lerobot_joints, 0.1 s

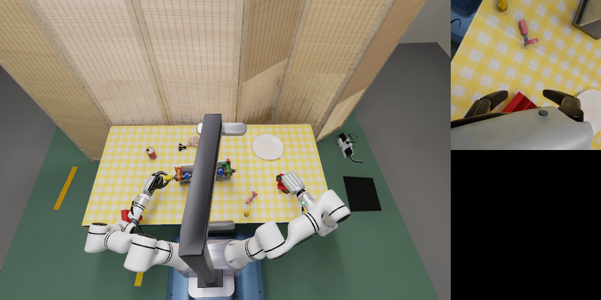R joints 28 -54 -19 -88 -93 84 11, 339 -368 193, 19 32 -93, 86 41 32, 49, tips -7 66 135, -6 134 142, -14 89 85, -32 88 81, -51 93 79. L joints -19 -88 -13 -69 100 65 -82, 404 226 192, 15 -96 25, 99 14 -4, 25, tips 13 72 133, 16 121 140, 20 86 84, 37 87 77, 56 94 73. Camera -163 -44 1365, 53 -3 -85, -5 -100 1
{"right_j1.pos": 27.6, "right_j2.pos": -53.6, "right_j3.pos": -19.4, "right_j4.pos": -88.1, "right_j5.pos": -92.5, "right_j6.pos": 84.4, "right_j7.pos": 11.0, "right_grip.pos": 47, "right_thumb_x.pos": -7.0, "right_thumb_y.pos": 65.8, "right_thumb_z.pos": 134.6, "right_index_x.pos": -5.7, "right_index_y.pos": 134.0, "right_index_z.pos": 141.7, "right_middle_x.pos": -13.8, "right_middle_y.pos": 88.7, "right_middle_z.pos": 85.3, "right_ring_x.pos": -31.9, "right_ring_y.pos": 88.1, "right_ring_z.pos": 81.1, "right_little_x.pos": -51.0, "right_little_y.pos": 93.2, "right_little_z.pos": 78.5, "left_j1.pos": -19.1, "left_j2.pos": -87.7, "left_j3.pos": -12.9, "left_j4.pos": -68.8, "left_j5.pos": 100.2, "left_j6.pos": 64.8, "left_j7.pos": -81.6, "left_grip.pos": 24, "left_thumb_x.pos": 13.0, "left_thumb_y.pos": 72.3, "left_thumb_z.pos": 133.3, "left_index_x.pos": 15.6, "left_index_y.pos": 120.6, "left_index_z.pos": 139.8, "left_middle_x.pos": 20.3, "left_middle_y.pos": 86.5, "left_middle_z.pos": 84.1, "left_ring_x.pos": 37.4, "left_ring_y.pos": 87.5, "left_ring_z.pos": 77.2, "left_little_x.pos": 55.5, "left_little_y.pos": 93.8, "left_little_z.pos": 72.5}

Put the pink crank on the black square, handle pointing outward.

{"right_j1.pos": 27.6, "right_j2.pos": -53.6, "right_j3.pos": -19.4, "right_j4.pos": -88.1, "right_j5.pos": -92.5, "right_j6.pos": 84.4, "right_j7.pos": 11.0, "right_grip.pos": 50, "right_thumb_x.pos": -7.0, "right_thumb_y.pos": 65.9, "right_thumb_z.pos": 134.6, "right_index_x.pos": -5.7, "right_index_y.pos": 134.0, "right_index_z.pos": 141.7, "right_middle_x.pos": -13.9, "right_middle_y.pos": 88.7, "right_middle_z.pos": 85.4, "right_ring_x.pos": -31.9, "right_ring_y.pos": 88.1, "right_ring_z.pos": 81.1, "right_little_x.pos": -51.0, "right_little_y.pos": 93.2, "right_little_z.pos": 78.5, "left_j1.pos": -19.2, "left_j2.pos": -87.9, "left_j3.pos": -13.0, "left_j4.pos": -69.2, "left_j5.pos": 100.1, "left_j6.pos": 64.6, "left_j7.pos": -81.1, "left_grip.pos": 0, "left_thumb_x.pos": 13.0, "left_thumb_y.pos": 72.2, "left_thumb_z.pos": 133.3, "left_index_x.pos": 15.6, "left_index_y.pos": 120.2, "left_index_z.pos": 139.7, "left_middle_x.pos": 20.2, "left_middle_y.pos": 86.5, "left_middle_z.pos": 83.9, "left_ring_x.pos": 37.4, "left_ring_y.pos": 87.5, "left_ring_z.pos": 77.2, "left_little_x.pos": 55.5, "left_little_y.pos": 93.8, "left_little_z.pos": 72.5}
